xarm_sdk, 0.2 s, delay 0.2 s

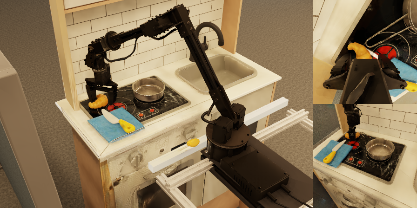R 369 137 25, -3 -1 -100, -80 -59 2, 55. Camera -472 493 641, 69 -44 -58, -54 -84 0
arm.set_servo_cartesian([368.5, 137.3, 25.2, 178.6, 0.6, -53.6])
arm.set_gripper_position(835)

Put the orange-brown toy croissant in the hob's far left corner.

arm.set_servo_cartesian([346.7, 130.6, 84.3, 179.6, 0.7, -53.2])
arm.set_gripper_position(847)
